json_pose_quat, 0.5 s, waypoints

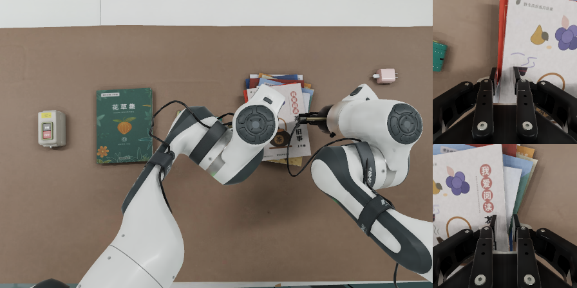R 618 -259 65, 25 17 -95, 3 -98 -17, 26. L 607 -99 58, 19 -12 -97, 19 -97 16, 26. Camera 455 11 861, 11 0 -99, -1 -100 0
{"right": {"position": [0.618, -0.259, 0.065], "rotation": [0.087, -0.988, -0.005, -0.125], "gripper": 0.026}, "left": {"position": [0.607, -0.099, 0.058], "rotation": [0.070, 0.988, 0.102, 0.091], "gripper": 0.026}}

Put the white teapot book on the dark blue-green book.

{"right": {"position": [0.622, -0.256, 0.050], "rotation": [0.087, -0.988, -0.001, -0.128]}, "left": {"position": [0.607, -0.101, 0.048], "rotation": [0.075, 0.987, 0.102, 0.096]}}
